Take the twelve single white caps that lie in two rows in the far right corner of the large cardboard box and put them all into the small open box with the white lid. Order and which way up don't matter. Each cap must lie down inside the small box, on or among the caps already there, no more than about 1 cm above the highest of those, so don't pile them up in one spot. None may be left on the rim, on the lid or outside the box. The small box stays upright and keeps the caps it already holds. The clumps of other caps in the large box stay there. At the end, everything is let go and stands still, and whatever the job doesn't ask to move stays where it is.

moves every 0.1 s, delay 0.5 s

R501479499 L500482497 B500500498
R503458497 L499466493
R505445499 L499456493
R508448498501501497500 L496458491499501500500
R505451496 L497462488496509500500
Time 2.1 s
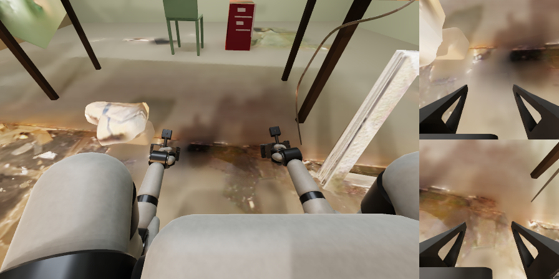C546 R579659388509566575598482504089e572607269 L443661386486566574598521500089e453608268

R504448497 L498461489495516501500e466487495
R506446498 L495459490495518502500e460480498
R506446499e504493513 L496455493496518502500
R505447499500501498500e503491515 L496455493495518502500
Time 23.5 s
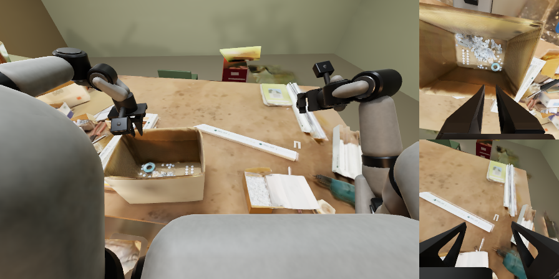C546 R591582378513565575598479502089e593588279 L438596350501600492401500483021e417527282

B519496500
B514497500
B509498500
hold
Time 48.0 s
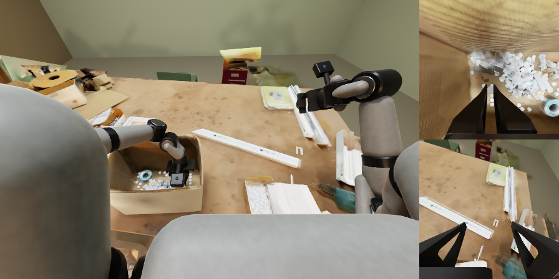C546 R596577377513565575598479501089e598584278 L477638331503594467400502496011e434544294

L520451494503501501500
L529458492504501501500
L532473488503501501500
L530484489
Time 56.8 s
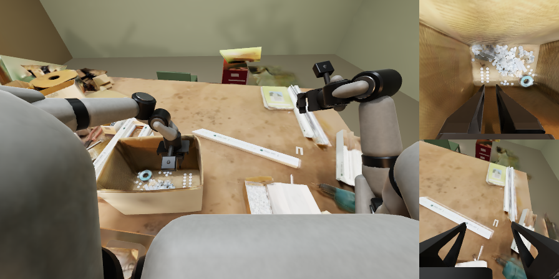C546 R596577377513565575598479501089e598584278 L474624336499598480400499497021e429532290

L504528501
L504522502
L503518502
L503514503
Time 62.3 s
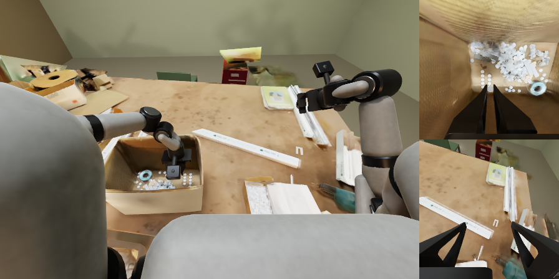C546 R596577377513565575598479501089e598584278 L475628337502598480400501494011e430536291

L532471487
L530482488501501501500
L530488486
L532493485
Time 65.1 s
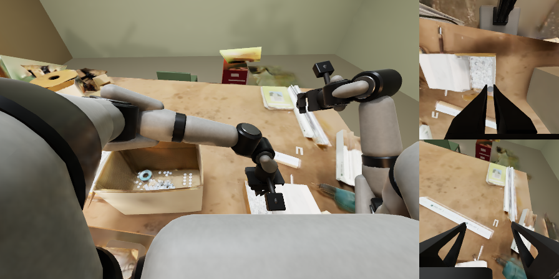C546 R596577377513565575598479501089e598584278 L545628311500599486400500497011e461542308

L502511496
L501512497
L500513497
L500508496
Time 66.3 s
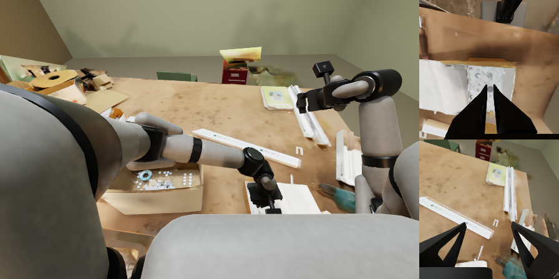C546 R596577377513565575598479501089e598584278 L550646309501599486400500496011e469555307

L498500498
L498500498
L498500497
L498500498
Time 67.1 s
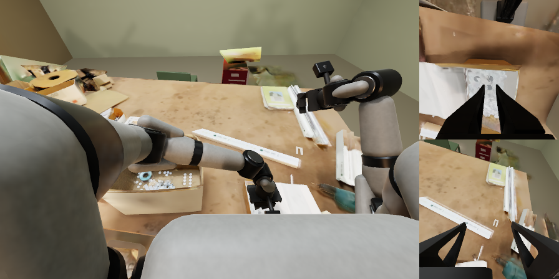C546 R596577377513565575598479501089e598584278 L550648309501599486400500497021e469555307

L492466503
L489453507501500500528
L488449512501499500528
L486448512501499500516
L486448510
L482449510
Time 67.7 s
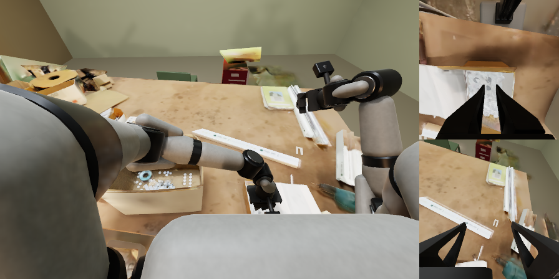C546 R596577377513565575598479501089e598584278 L548643307500599485400500499021e467552307

L479451512
L471456515
L466460516500499501500
L464471515
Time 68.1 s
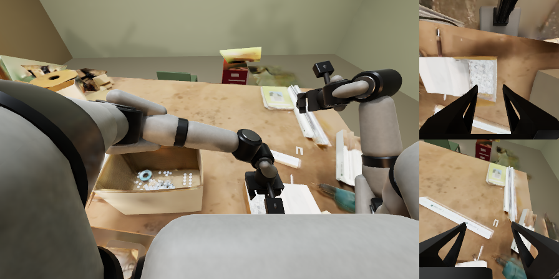C546 R596577377513565575598479501089e598584278 L544623310501599486400500498048e458539307

L466479515
L470484511499499500500
L470486513
L467490514
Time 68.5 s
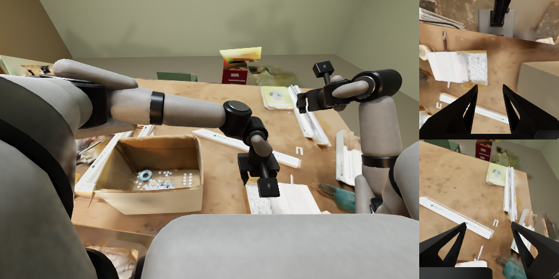C546 R596577377513565575598479501089e598584278 L533606314501599485400500498048e449528303

L467493514499499500500
L467494515
L466496515
L467498513
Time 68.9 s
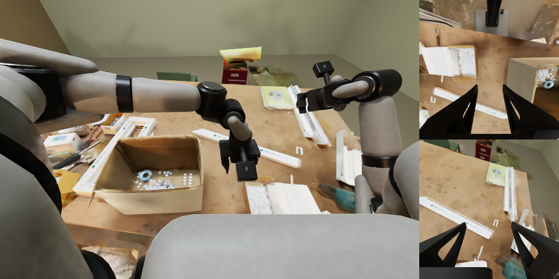C546 R596577377513565575598479501089e598584278 L521599319501599484400500498048e441521297

L467498515499498500500
L467499515
L468500514
L470504512
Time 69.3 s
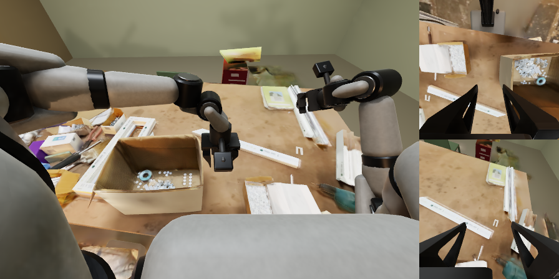C546 R596577377513565575598479501089e598584278 L507598324500599483400500498048e435519292

L469508514
L470510513499499499500
L474517511
L478524510
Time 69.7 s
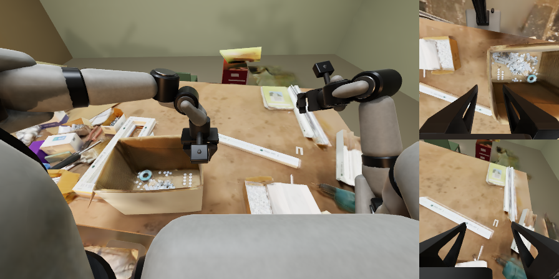C546 R596577377513565575598479501089e598584278 L494598329499598482400499497048e431518288

L481525507
L488528505499499500500
L494531505
L498532503
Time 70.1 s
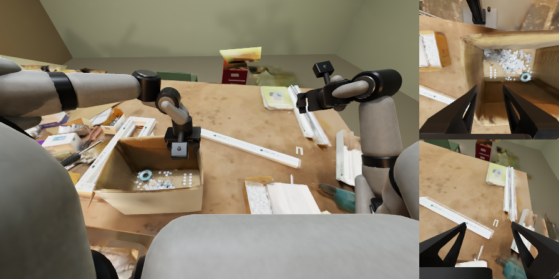C546 R596577377513565575598479501089e598584278 L482603334500598481400499497048e429521287

L502533501
L505533501
L506533500
L506533501
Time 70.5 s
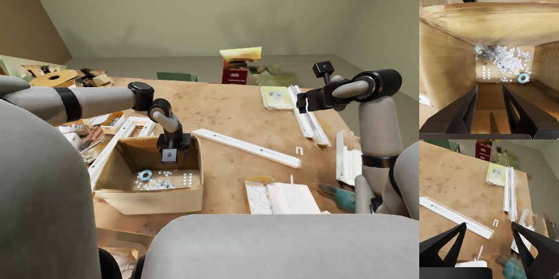C546 R596577377513565575598479501089e598584278 L475615336499598481400498496048e428527289

L506534502
L507533501
L507530501
L506525502
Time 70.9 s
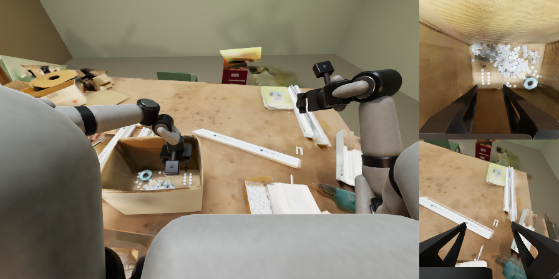C546 R596577377513565575598479501089e598584278 L475629336499598480400498497048e430536291

L505521502
L505517502
L504513502
L504510503
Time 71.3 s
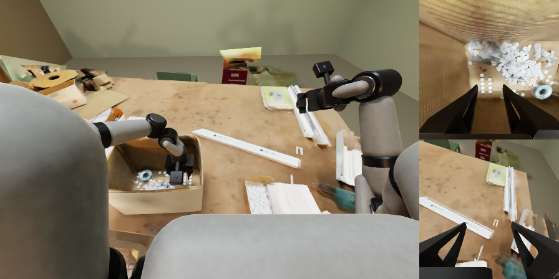C546 R596577377513565575598479501089e598584278 L477642335499598480400498497048e433545293

L503508503
L503507503
L503507503
L503506503
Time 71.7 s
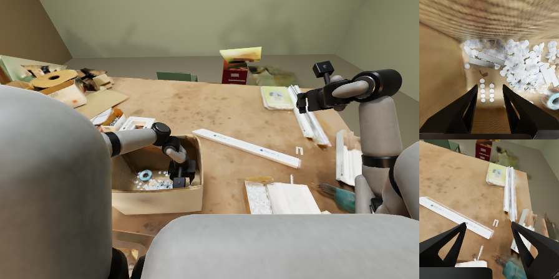C546 R596577377513565575598479501089e598584278 L478650335499598480400498497048e435551294

L503506502
L502504502
L502501503
L501499504
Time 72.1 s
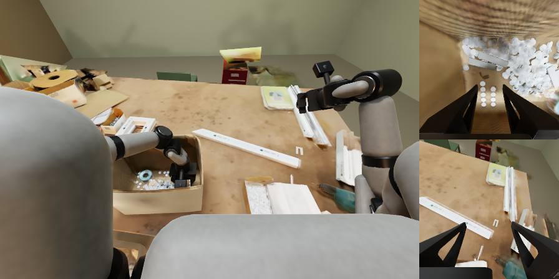C546 R596577377513565575598479501089e598584278 L478654335499598480400498497048e436553294

L501499504e499504498
L501499503e499504498
hold
hold
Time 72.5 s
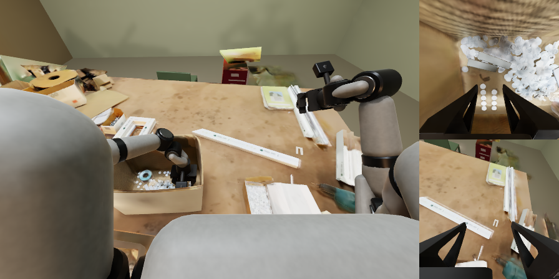C546 R596577377513565575598479501089e598584278 L478656335499598480400498497048e437555294

hold
L499503499
L499507498
L499507499
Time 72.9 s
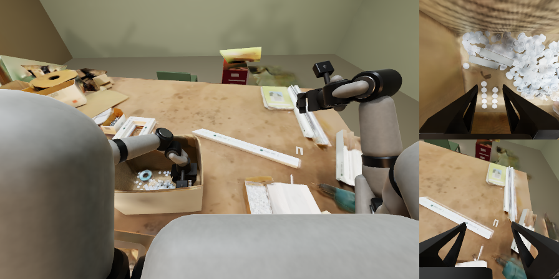C546 R596577377513565575598479501089e598584278 L479656336501598481400500495048e437556294

L500505500
L501505501
L501506501
L501506501
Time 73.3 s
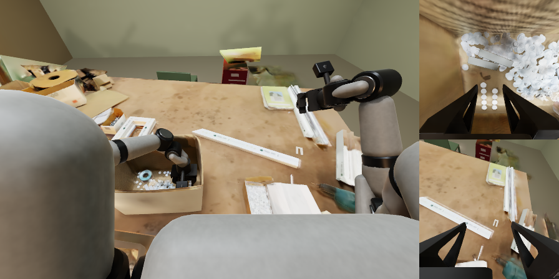C546 R596577377513565575598479501089e598584278 L478657335499598480400498497048e437557294

L502503502500499498495
L501501502500499499495
L501500502500499499490
L500500501500499500490
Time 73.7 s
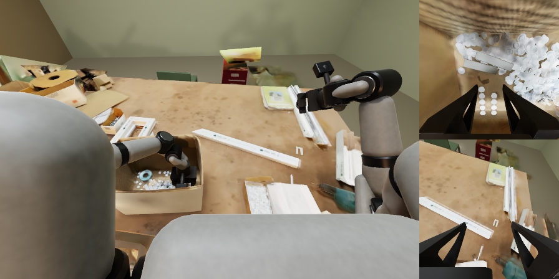C546 R596577377513565575598479501089e598584278 L478660335499598481400498497048e437558294

L499500501500499500490
L499500501500499500490
L499500501500499500490
L500500500500500500490
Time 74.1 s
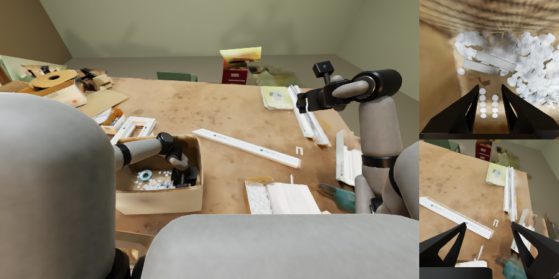C546 R596577377513565575598479501089e598584278 L479660335500598480400499497041e438559294

L500499500500500500490
L500500500500500500490
L501500499500500499491
L501499500500500499493
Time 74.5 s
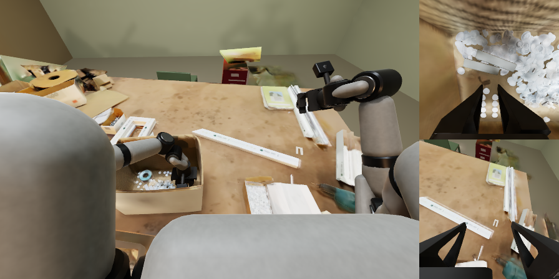C546 R596577377513565575598479501089e598584278 L478660335500598480400499496024e438559294

L502499500500500499494
L502500500500500500495
L502499500500500500495
L502499500500500499505
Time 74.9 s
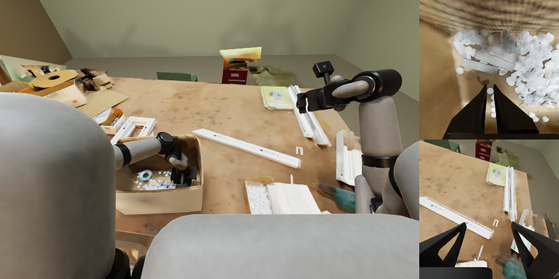C546 R596577377513565575598479501089e598584278 L478660335500598480400499496011e438559294

L502499500
L502499500
L502500500
L502499500
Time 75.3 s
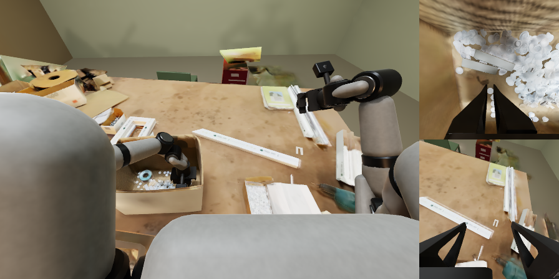C546 R596577377513565575598479501089e598584278 L478660335500598480400499496011e438559294

hold
L502499500
hold
L497482500
L492464501
L488448504
L486442507
L490441504
L491442503
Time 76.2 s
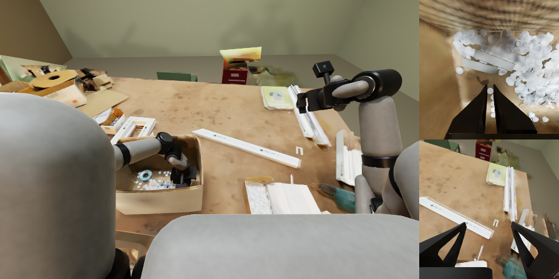C546 R596577377513565575598479501089e598584278 L479659335502598479400501495011e436556293

L493441503
L495441502
L502443499
L509444497
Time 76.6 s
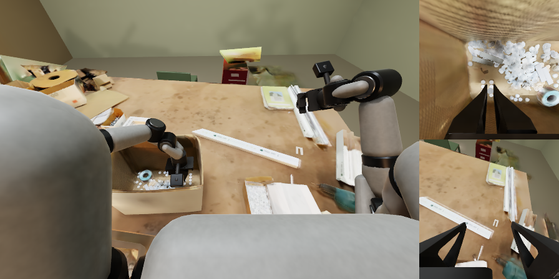C546 R596577377513565575598479501089e598584278 L476638336503598480400502495011e431544291

L522451493
L531457491502501502500
L534473487
L533484489502501501500
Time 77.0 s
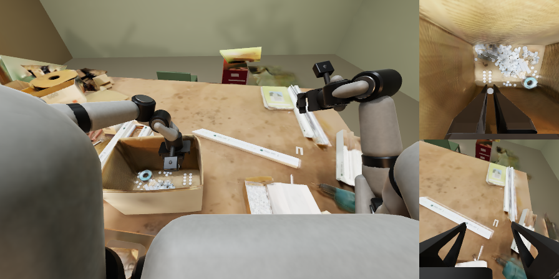C546 R596577377513565575598479501089e598584278 L476616336503598480400502495011e428530289

L532490488
L533493486
L534494488501501501500
L535497487
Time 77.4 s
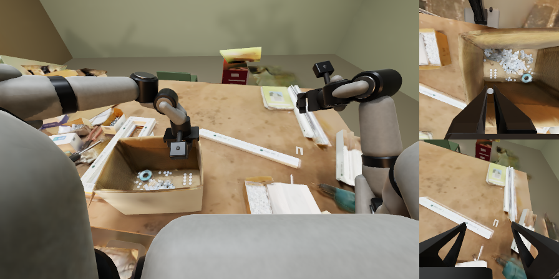C546 R596577377513565575598479501089e598584278 L487600332502598481400501496011e429521287

L535498486501502501500
L535497486
L534497486
L533500486
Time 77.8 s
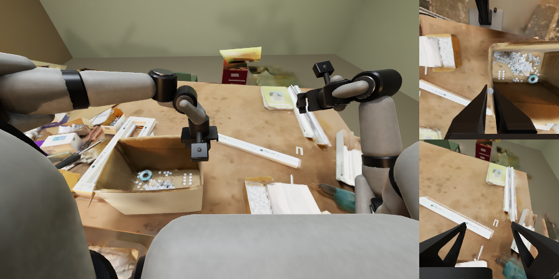C546 R596577377513565575598479501089e598584278 L501598328502598483400501495011e432520290

L534502485501501501500
L534503485
L533508486
L531512487501502501500
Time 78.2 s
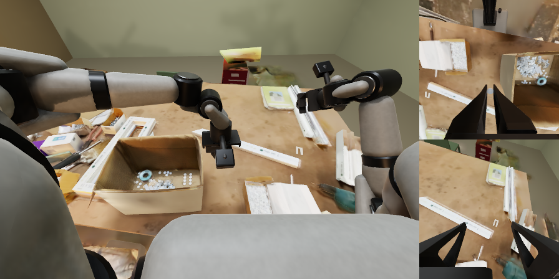C546 R596577377513565575598479501089e598584278 L515598324502599484400501496011e437521295

L530516485e526507514
L527520489e526509513
L525523491
L524524492501501500500
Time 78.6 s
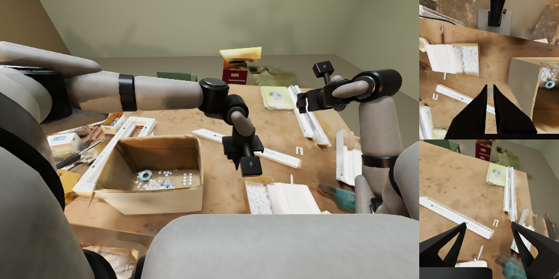C546 R596577377513565575598479501089e598584278 L530599319502599485400502496011e445524301

L519530490
L517531492
L515532493
L513533494
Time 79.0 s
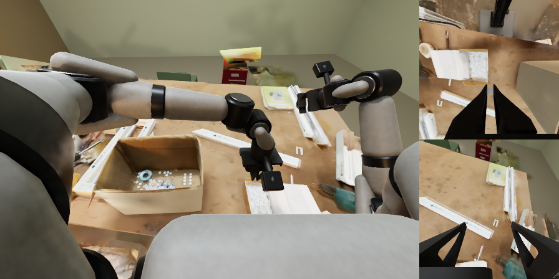C546 R596577377513565575598479501089e598584278 L541607315501599486400500497011e454530306

L511534494
L509535494
L509533494
L508528495
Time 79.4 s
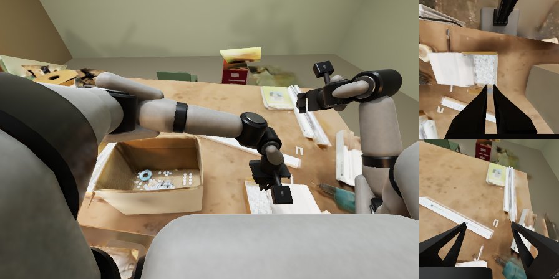C546 R596577377513565575598479501089e598584278 L548620312501599486400500498011e462538309

L507523496
L504515497
L502512497
L501512498
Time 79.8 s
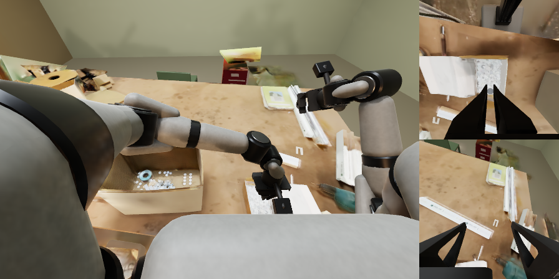C546 R596577377513565575598479501089e598584278 L552634310501599486400500498011e468547309

L501512498
L500508498
L500506499
L499507499
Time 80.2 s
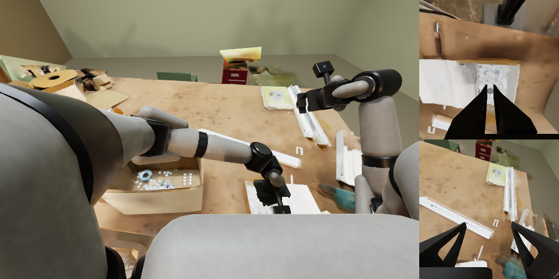C546 R596577377513565575598479501089e598584278 L555641309501599486400501497011e472552308

L498508498
L498508498
L498508499
L499504499501501501514
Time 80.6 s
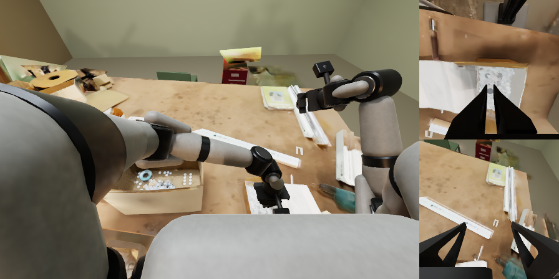C546 R596577377513565575598479501089e598584278 L555645309501599486400501497011e473554308

L499501498501501501511
L499500499500501500507
L498500500
L498500500
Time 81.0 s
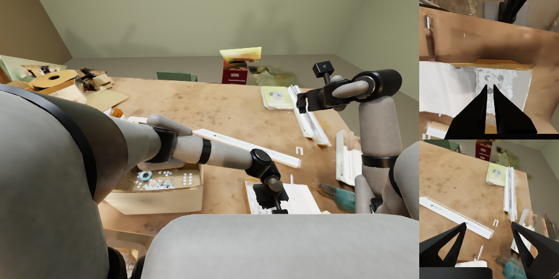C546 R596577377513565575598479501089e598584278 L555648309501599486400500497011e474556308

L498500500
hold
hold
hold
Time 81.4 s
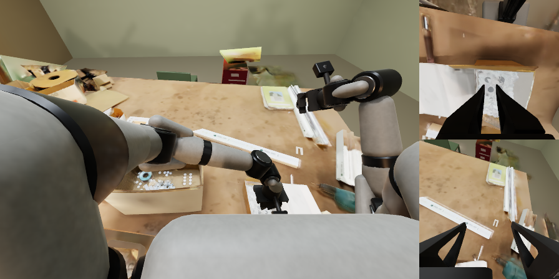C546 R596577377513565575598479501089e598584278 L555648309501599486400500497021e474555308

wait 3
L495482502
L491464504
L488451507
L487446512
L484446511
L483447511
L479449512
L476451513
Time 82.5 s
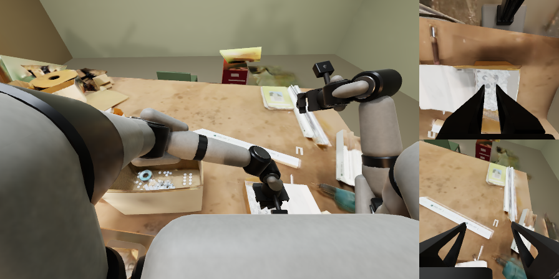C546 R596577377513565575598479501089e598584278 L553637308501599485400501500021e469549308

L468456515502499502500
L462460517
L462472517
L464481517
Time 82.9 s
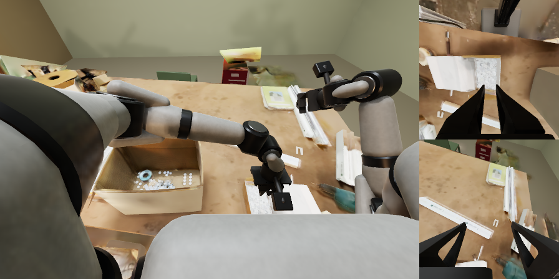C546 R596577377513565575598479501089e598584278 L547617311502599485400501498021e460536308

L467486513
L467488514501499500500
L467491515
L466494514502498500500
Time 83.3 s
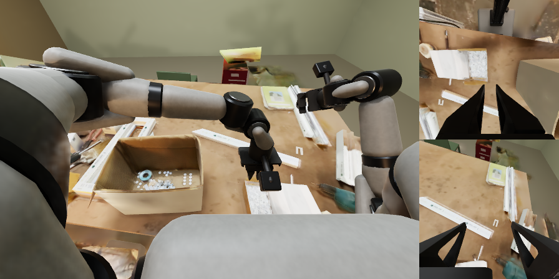C546 R596577377513565575598479501089e598584278 L533602317501599487400500498021e449525303

L467495516
L466495518
L467496518
L466497518502498500500
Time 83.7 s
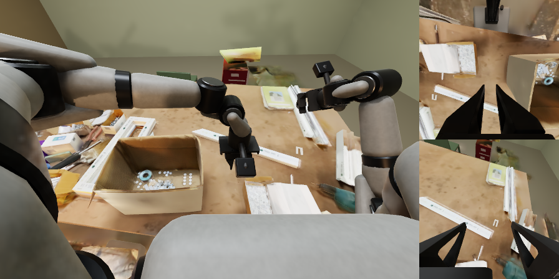C546 R596577377513565575598479501089e598584278 L519599322500599487400499498021e441520297

L466498517
L466498516
L467502516502499500500
L467506515
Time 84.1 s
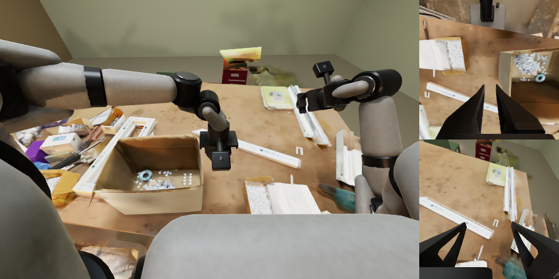C546 R596577377513565575598479501089e598584278 L506598327500599488400500498021e435517291

L468508514
L470514513
L474519512501498500500
L476523509
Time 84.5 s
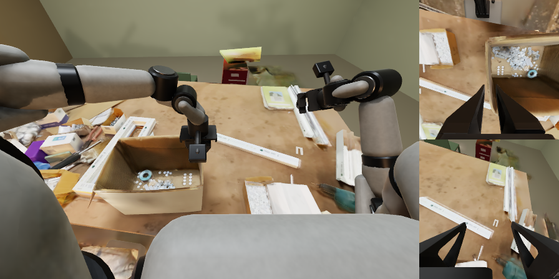C546 R596577377513565575598479501089e598584278 L493598333500600490400500498021e431517287

L482527507
L488531507
L492533504
L498533502e499525505
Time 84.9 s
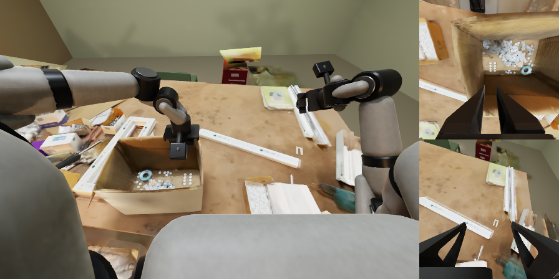C546 R596577377513565575598479501089e598584278 L481604338500600492400499497021e428519286

L501534501e500526504
L503535499
L504536499
L505535501
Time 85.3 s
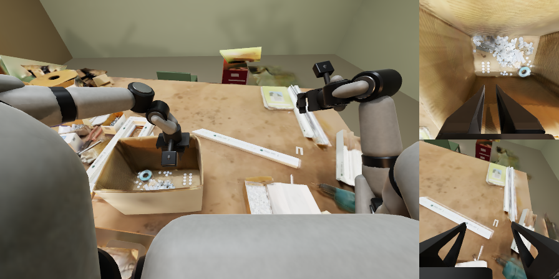C546 R596577377513565575598479501089e598584278 L474617340499600492400499496021e428526287

L505534502
L504533501
L504528502
L505522502
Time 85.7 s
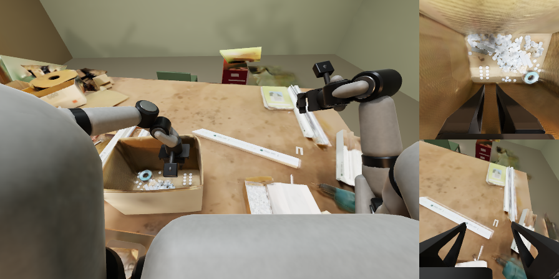C546 R596577377513565575598479501089e598584278 L473631339499600491400499497021e428536289

L505517504
L504513504
L502511504
L502509504
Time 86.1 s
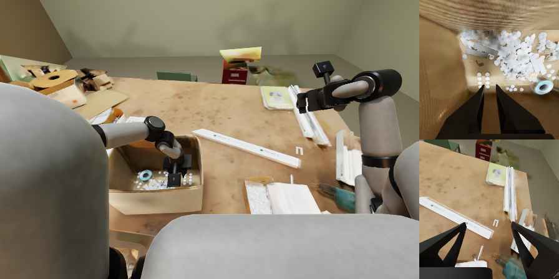C546 R596577377513565575598479501089e598584278 L474645338499600491400499497021e430544291

L502507504
L503506503
L503506504
L502507504
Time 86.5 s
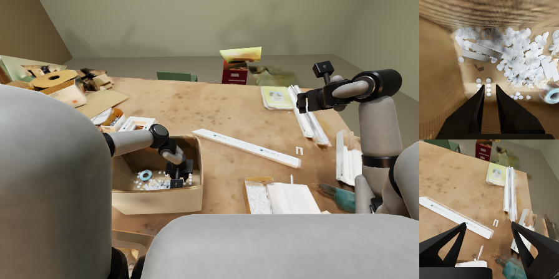C546 R596577377513565575598479501089e598584278 L475651338499600491400499497021e432549292

L502505504
L502502504
L501499505
L501499505
